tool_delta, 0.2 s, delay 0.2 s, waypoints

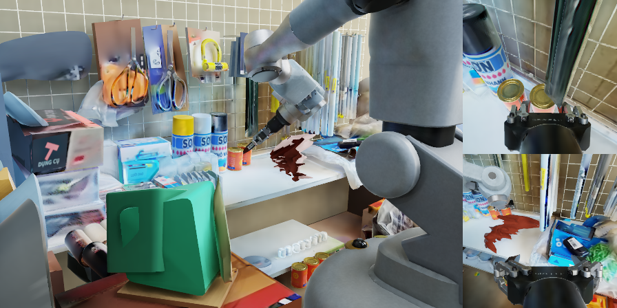R 500 209 1320, -66 60 46, 58 1 81, 104. L 53 336 1386, -68 69 23, 31 -1 95, 55. Camera 394, 0 24 97, 100 0 0

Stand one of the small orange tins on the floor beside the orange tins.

L502498486500500500490
